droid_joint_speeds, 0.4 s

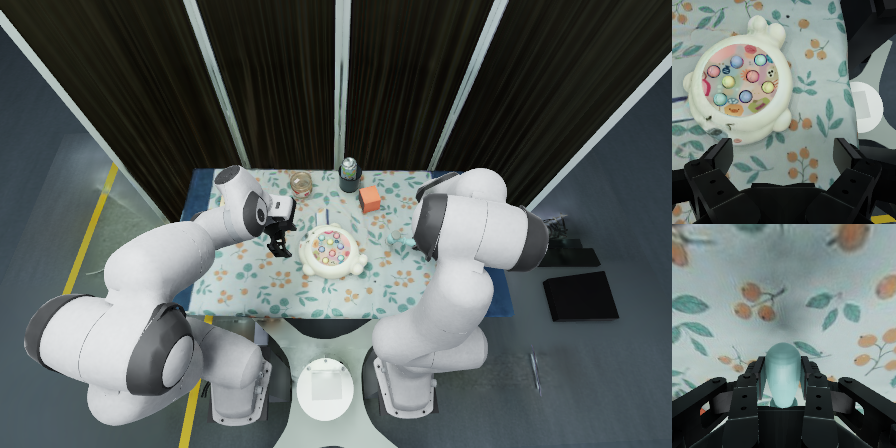R joints -6 10 -13 -149 49 145 -9, 389 -342 61, 8 40 -91, -99 17 -1, 29. L joints -21 -22 5 -158 -28 133 56, 333 86 211, -10 -36 -93, -99 14 6, 85. Camera -140 -29 1191, 48 -2 -88, -4 -100 1

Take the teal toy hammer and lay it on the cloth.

[-0.02, 0.12, 0.01, 0.06, 0.08, 0.02, -0.09, 1.00, 0.00, 0.00, 0.00, 0.00, 0.00, 0.00, 0.00, 0.00]
